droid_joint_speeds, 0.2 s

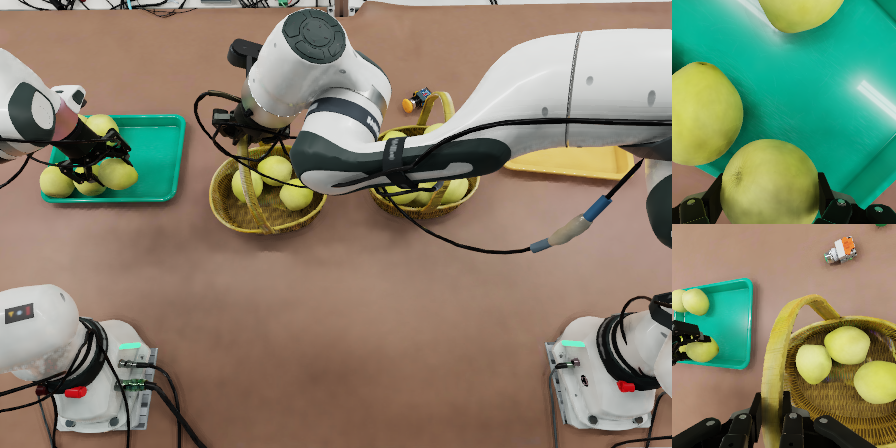R joints 41 31 26 -89 -17 145 72, 363 199 278, 19 44 -88, 5 -90 -44, 20. L joints 17 2 -11 -150 -13 146 -21, 403 546 71, -9 -16 -98, 61 -79 7, 73. Camera -53 20 938, 35 1 -94, -1 -100 -1

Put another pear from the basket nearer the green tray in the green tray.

[0.00, 0.00, 0.00, 0.00, 0.00, 0.00, 0.00, 1.00, 0.01, 0.22, 0.01, 0.00, 0.01, 0.22, 0.04, 0.63]
